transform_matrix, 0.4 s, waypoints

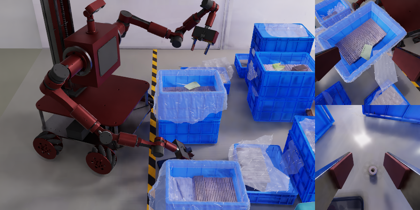R 665 -84 61, 63 41 -65, 55 -84 0, 52. L 551 372 570, -17 -54 -83, -95 32 -1, 92. Camera 959 -1534 1463, -28 78 -56, 94 34 0
right matrix: 0.549 0.546 0.633 0.665 0.356 -0.838 0.414 -0.084 0.756 -0.002 -0.654 0.061; gripper: 0.052
left matrix: -0.266 -0.949 -0.170 0.551 -0.782 0.315 -0.537 0.372 0.563 -0.010 -0.826 0.570; gripper: 0.092

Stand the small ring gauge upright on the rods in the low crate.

right matrix: 0.552 0.548 0.629 0.669 0.364 -0.837 0.409 -0.093 0.750 0.002 -0.661 0.041
left matrix: -0.271 -0.948 -0.167 0.550 -0.789 0.318 -0.526 0.370 0.552 -0.011 -0.834 0.570
